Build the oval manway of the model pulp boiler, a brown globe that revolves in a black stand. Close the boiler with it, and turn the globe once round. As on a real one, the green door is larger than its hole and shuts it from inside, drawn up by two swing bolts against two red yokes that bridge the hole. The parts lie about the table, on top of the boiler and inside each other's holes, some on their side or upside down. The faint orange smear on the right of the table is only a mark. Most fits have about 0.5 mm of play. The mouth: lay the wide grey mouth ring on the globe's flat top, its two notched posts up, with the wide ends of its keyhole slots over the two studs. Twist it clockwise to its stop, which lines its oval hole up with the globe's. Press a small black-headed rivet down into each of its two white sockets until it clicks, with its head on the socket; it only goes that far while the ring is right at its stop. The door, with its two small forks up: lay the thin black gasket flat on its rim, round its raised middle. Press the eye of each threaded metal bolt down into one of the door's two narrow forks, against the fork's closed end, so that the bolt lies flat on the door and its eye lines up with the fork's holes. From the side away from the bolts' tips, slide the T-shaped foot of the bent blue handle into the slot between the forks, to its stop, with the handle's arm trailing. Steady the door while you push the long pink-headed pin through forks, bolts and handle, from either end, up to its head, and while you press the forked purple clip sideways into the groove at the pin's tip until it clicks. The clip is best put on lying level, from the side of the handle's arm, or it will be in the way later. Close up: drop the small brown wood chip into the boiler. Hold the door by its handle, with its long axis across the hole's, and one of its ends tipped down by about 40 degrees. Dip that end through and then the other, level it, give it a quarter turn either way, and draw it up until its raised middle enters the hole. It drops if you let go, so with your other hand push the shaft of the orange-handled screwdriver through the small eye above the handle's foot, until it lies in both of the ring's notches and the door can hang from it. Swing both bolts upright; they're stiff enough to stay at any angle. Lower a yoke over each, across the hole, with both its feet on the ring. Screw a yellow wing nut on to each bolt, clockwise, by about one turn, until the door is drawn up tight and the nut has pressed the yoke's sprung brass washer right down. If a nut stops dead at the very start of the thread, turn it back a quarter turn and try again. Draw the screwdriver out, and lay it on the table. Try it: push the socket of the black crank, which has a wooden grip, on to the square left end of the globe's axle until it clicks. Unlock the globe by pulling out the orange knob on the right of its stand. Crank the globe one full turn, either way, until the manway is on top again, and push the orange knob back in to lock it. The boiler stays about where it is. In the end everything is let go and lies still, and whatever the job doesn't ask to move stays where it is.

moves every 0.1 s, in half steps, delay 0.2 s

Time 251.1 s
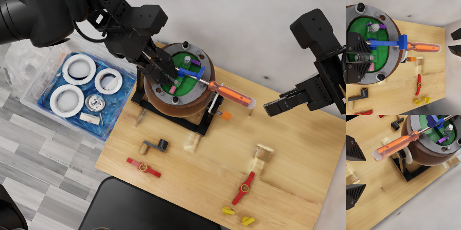C577 R557668290475597505584519550043e566569215 L499672309552581473454500411014e389614293

hold
L502498499507500514500
L503494498515500529500
L506492498519502535500
L506492498519500535500
L505494497518500534500
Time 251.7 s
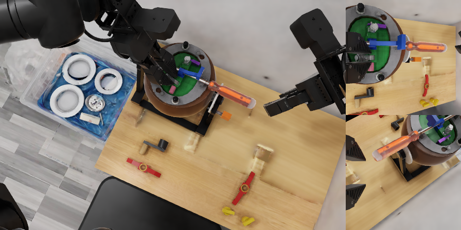C577 R557668290475597505584519550043e566569215 L499672309544587477454500411014e394610295

L505494497518500534500
L506496498519500535500
L506498498519502535500
L506498498518500534500
L506498498518500534500
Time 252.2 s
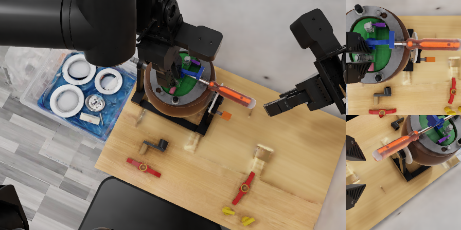C577 R557668290475597505584519550043e566569215 L500671308511599494454500411014e417595295

L506498498519500535500
L506498498519500535500
L506500498511500519500
L506500498503500505500
L506500498
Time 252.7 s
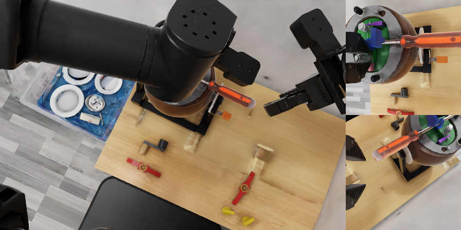C577 R557668290475597505584519550043e566569215 L502671308481598509454500411014e440586289

L506500498
L504500499
L504500499
L504500499
L504500499
L504500499
L504500499
L504500499
L504500499
L503500498
L503500498
L503500498
L508500497
L513500494
L514500493
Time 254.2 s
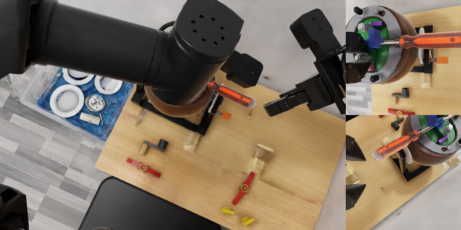C577 R557668290475597505584519550043e566569215 L502671307480597510454500411014e442585288

L513500494
L508500497
L503500498
hold
hold
